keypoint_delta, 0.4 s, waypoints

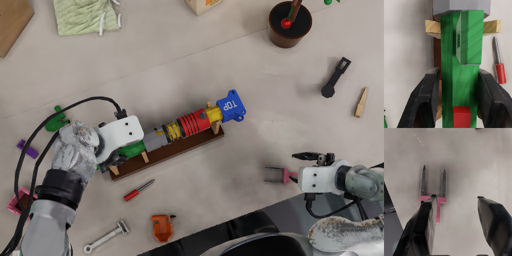R 219 885 187, -63 70 34, 6 -40 91, 39. L -143 856 213, 30 95 13, 39 0 -92, 30. Camera 940, 0 96 30, 100 0 0

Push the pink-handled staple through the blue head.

R523501505497497469500523468 L502500500488500527512500472
